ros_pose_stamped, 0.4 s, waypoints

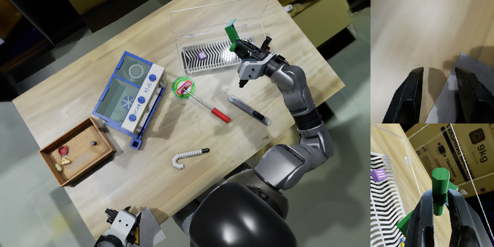R 255 -346 164, 97 -3 -24, 19 -54 82, 13. L 176 183 30, 12 -60 -79, -98 -19 0, 31. Camera 149 -13 835, 10 -12 -99, -76 -65 0
right_pose: {position: {x: 0.2550, y: -0.3463, z: 0.1636}, orientation: {x: 0.693, y: 0.372, z: 0.536, w: 0.306}}
right_gripper: {position: 0.0128}
left_pose: {position: {x: 0.1762, y: 0.1830, z: 0.0296}, orientation: {x: 0.730, y: -0.600, z: 0.253, w: 0.206}}
left_gripper: {position: 0.0310}

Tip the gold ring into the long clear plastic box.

right_pose: {position: {x: 0.2286, y: -0.3636, z: 0.1609}, orientation: {x: 0.725, y: 0.438, z: 0.401, w: 0.348}}
right_gripper: {position: 0.0000}
left_pose: {position: {x: 0.1763, y: 0.1830, z: 0.0296}, orientation: {x: 0.730, y: -0.600, z: 0.253, w: 0.206}}
left_gripper: {position: 0.0323}
